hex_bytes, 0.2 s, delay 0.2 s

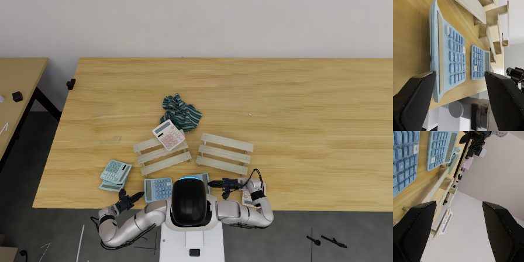R 63 1056 326, -99 16 7, -17 -91 -38, 46. L -285 1115 288, 68 40 61, 48 -88 4, 47. Camera 1192, 0 86 51, 100 0 0

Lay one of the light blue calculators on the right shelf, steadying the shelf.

80D80880280680E7ED7277FE7F98038048087EF744
